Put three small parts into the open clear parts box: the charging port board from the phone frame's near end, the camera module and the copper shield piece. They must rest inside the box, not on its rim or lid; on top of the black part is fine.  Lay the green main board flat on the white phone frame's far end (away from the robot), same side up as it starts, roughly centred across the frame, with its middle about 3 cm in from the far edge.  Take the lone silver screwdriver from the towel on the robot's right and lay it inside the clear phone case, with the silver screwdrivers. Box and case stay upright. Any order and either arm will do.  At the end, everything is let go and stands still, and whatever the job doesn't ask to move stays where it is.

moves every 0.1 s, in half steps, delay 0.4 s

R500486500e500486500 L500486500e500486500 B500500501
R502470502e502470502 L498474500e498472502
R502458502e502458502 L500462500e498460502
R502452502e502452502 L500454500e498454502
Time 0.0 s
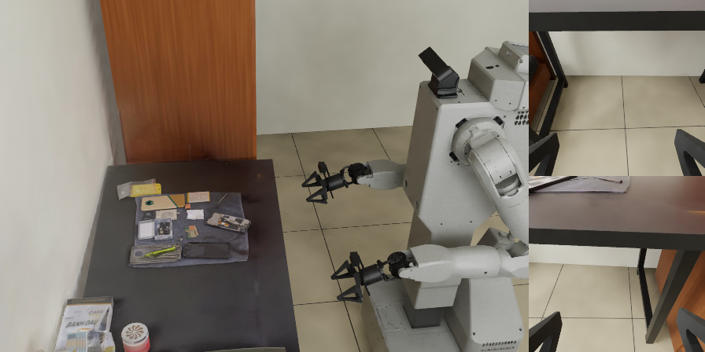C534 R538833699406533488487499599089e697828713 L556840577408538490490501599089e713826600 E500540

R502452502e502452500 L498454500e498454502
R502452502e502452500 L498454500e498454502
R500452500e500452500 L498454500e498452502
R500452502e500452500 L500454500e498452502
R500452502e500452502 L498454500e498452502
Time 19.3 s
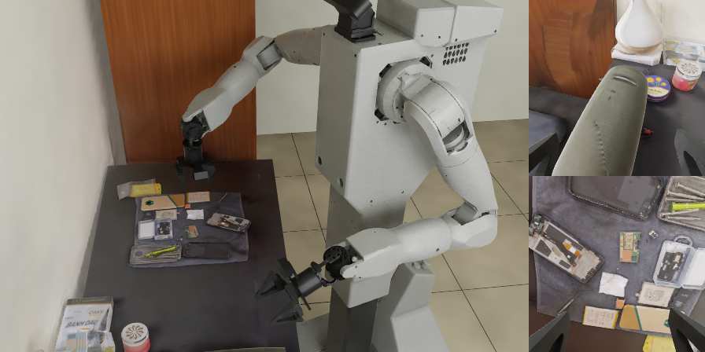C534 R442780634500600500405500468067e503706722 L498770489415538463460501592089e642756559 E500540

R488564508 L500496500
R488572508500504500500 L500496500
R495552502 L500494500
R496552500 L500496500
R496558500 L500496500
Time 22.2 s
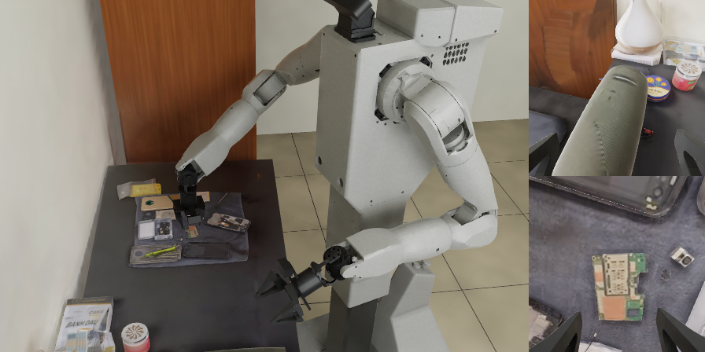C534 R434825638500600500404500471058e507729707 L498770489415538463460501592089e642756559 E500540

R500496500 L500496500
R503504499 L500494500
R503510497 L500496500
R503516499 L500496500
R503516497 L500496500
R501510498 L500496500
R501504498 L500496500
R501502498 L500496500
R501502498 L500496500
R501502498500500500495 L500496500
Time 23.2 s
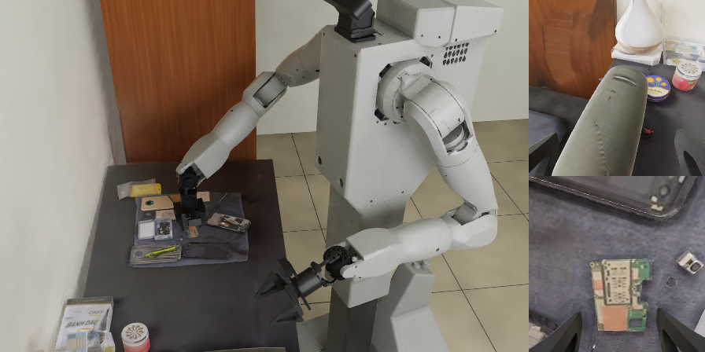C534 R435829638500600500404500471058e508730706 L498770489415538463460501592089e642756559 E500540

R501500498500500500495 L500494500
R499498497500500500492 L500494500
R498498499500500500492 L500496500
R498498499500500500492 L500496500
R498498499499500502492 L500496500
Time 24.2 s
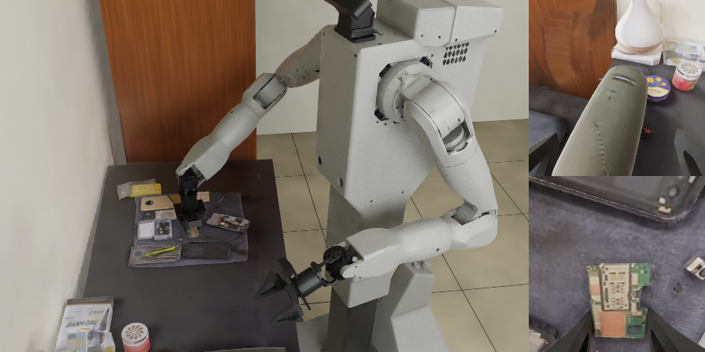C534 R435830638500600500404500471041e508731705 L498770489415538463460501592089e642756559 E500540

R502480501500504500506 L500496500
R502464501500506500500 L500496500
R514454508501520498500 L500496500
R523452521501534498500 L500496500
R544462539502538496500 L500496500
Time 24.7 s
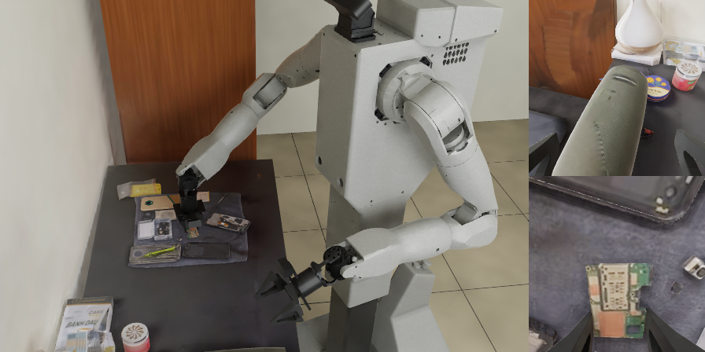C534 R434830638500600500404499471039e508730706 L498770489415538463460501592089e642756559 E500540

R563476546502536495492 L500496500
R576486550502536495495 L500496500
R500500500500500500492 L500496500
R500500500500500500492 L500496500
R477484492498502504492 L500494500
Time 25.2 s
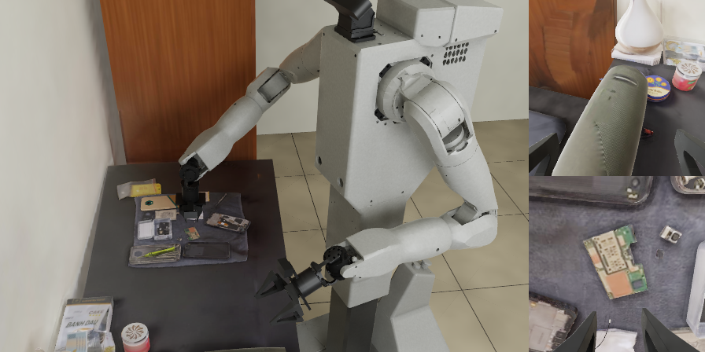C534 R437821640497600499400497494033e511728711 L498770488415538463460501592089e642756559 E500540

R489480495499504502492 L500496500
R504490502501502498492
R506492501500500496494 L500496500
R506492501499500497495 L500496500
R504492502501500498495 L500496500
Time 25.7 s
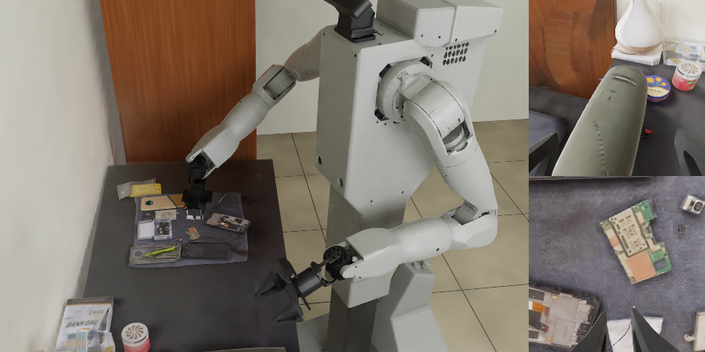C534 R440821643496600499400496502017e516727714 L498770489415538463460501592089e642756559 E500540

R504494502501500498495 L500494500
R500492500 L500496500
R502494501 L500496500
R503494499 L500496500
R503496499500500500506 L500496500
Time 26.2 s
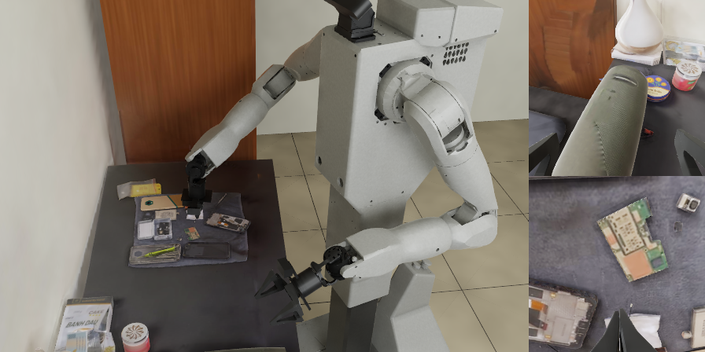C534 R440821643496600500400496503000e516727714 L498770489415538463460501592089e642756559 E500540

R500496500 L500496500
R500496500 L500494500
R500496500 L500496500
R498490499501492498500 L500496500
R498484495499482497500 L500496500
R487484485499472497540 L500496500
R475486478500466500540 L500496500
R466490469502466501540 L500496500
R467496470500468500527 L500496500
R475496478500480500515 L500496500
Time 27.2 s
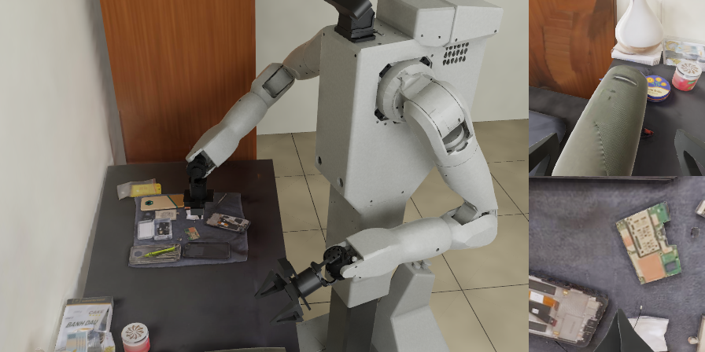C534 R442820643499600499400499495006e514726714 L498770489415538463460501592089e642756559 E500540

R482500481500484500506
R489506486500484500500 L500496500
R490510487500484500500 L500494500
R494506489500488500500 L500496500
R495506491500494500500
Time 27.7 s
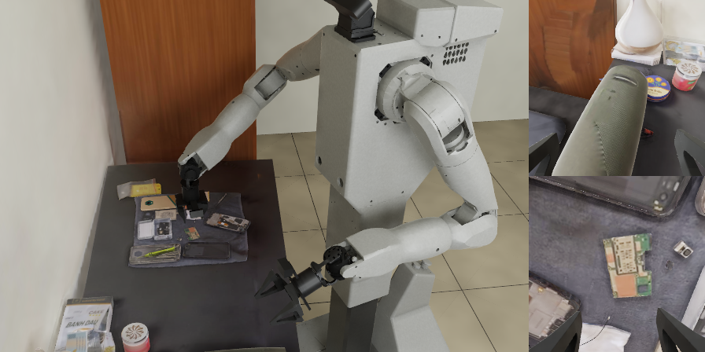C534 R437819638500600500404500470058e507725710 L498770489415538463460501592089e642756559 E500540

R495508496 L500496500
R498512499 L500494500
R501512498 L500496500
R501506498
L500496500
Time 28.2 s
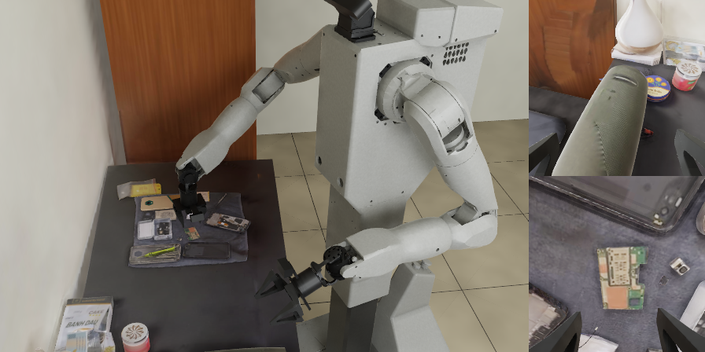C534 R435822636500600501407500462058e506727708 L498770489415538463460501592089e642756559 E500540

L500494500
L500496500
hold
L500496500
L500496500
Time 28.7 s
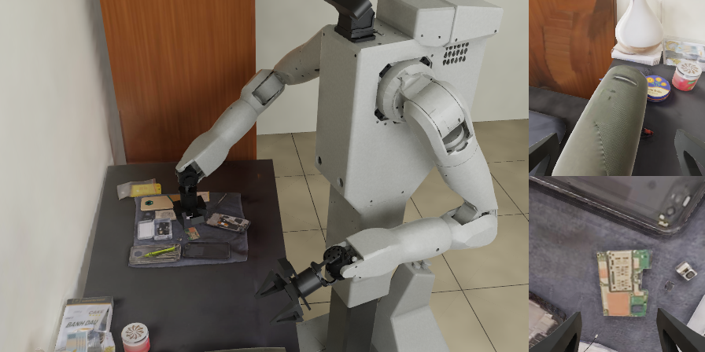C534 R436825636501600501407501462058e506728707 L498770489415538463460501592089e642756559 E500540

R498496499 L500496500
R498496499 L500496500
R500496500 L500496500
R500494500 L500496500
R498494499 L500496500
R500496500 L500496500
R497504497 L500496500
R497512492 L500496500
R499516493 L500496500
R502516495 L500496500
R500512500 L500496500
R499506502 L500494500
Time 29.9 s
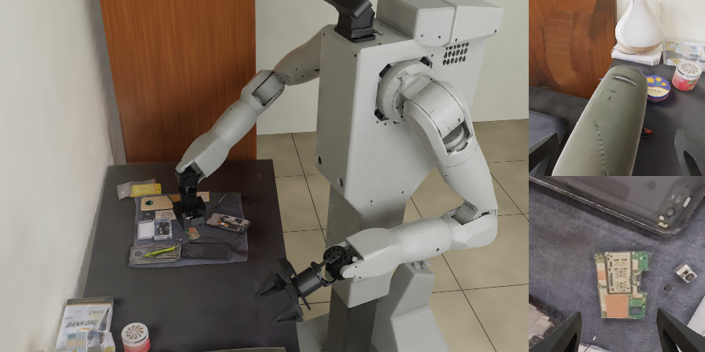C534 R435826636500600501408501462058e506729706 L498770489415538463460501592089e642756559 E500540

R500502500 L500496500
R501502498 L500496500
R500500500500500500495 L500496500
R500498500498500499495 L500496500
R500498500500500500492 L500496500
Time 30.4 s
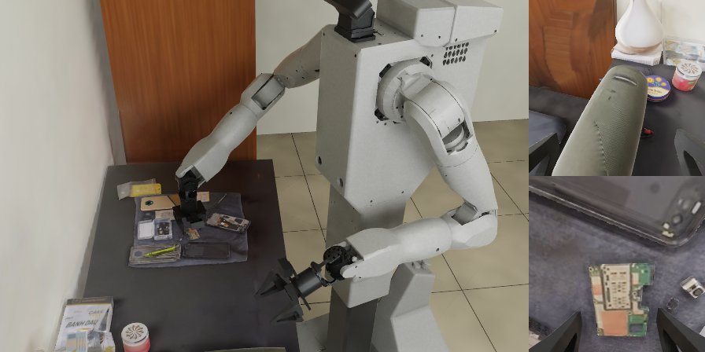C534 R435829635501600501408501462058e506731704 L498770489415538463460501592089e642756559 E500540

R500498500500500500492 L500496500
R500496500500500500492 L500496500
R500496500500500500492 L500496500
R498496499500500500492 L500496500
R498496499500500500492 L500496500
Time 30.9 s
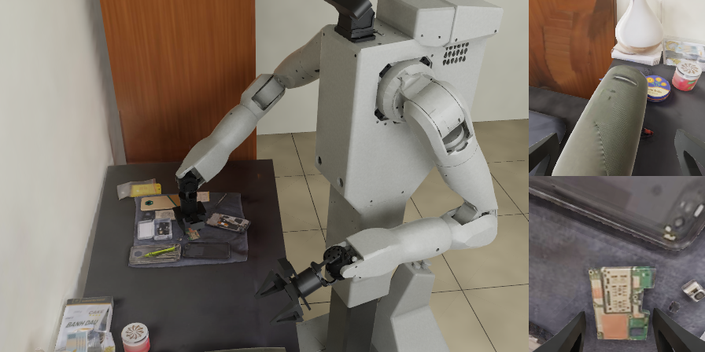C534 R435830635501600501408501461049e506731704 L498770489415538463460501592089e642756559 E500540

R500496500500500500492 L500496500
R502496501500500500495 L500496500
R502496501500500500495 L500496500
R502478501500506500506 L500494500
R502460501500510500500 L500496500
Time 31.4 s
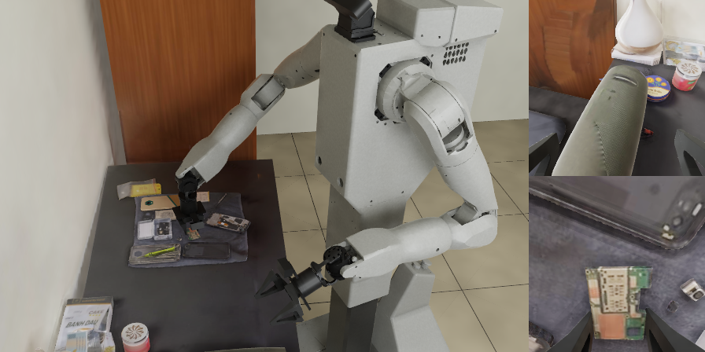C534 R435830635501600500408501462040e506731704 L498770489415538463460501592089e642756559 E500540

R513452510500524500500
R521454527500536500500 L500496500
R540468542501542498500 L500496500
R558478548502540496500 L500496500
R568488554502540495500 L500496500
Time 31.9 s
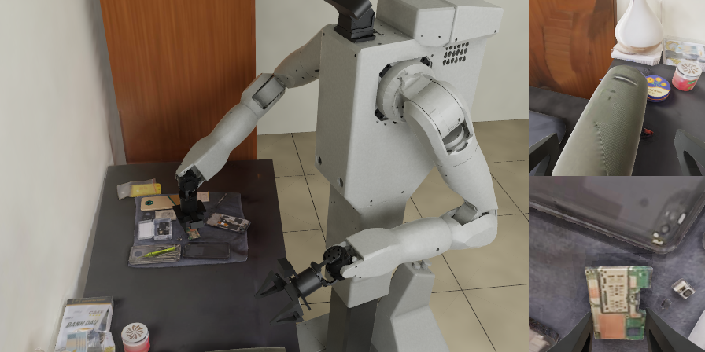C534 R435826633500600500406500466040e507730705 L498770489415538463460501592089e642756559 E500540

R571494556502540496500 L500496500
R566500554502540496500 L500494500
R564502548502538496500e575502527 L500496500
R555504538500530496500e567506517
R548510530500526496500e559512509 L500496500
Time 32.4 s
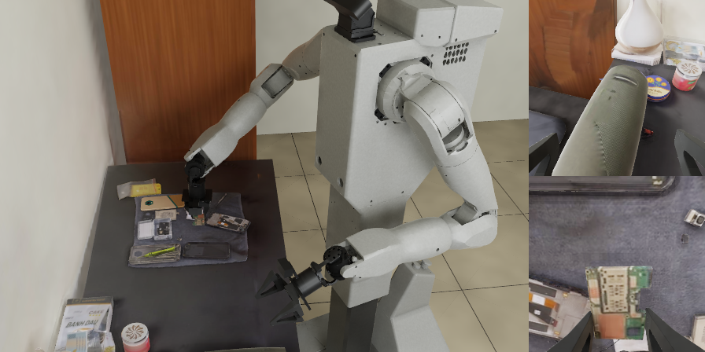C534 R443819642499600499400499501040e515726714 L498770488415538462460501592089e642756559 E500540

R549518518498520495500 L500496500
R538518513500516496500 L500496500
R527510508500512496500 L500496500
R512506503499506497500 L500496500
R500506500 L500496500
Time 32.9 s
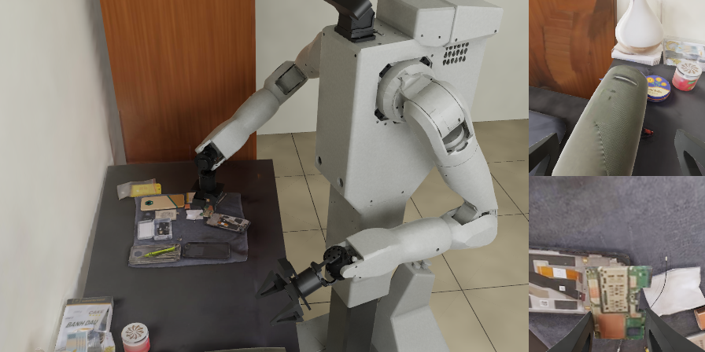C534 R451819653499600500404499527040e527726720 L499770488415538462460501592089e642756559 E500540

R500508500 L500496500
R501510498e512514488 L500496500
R499510497e513516486 L500496500
R502506495 L500496500
R503500497 L500494500
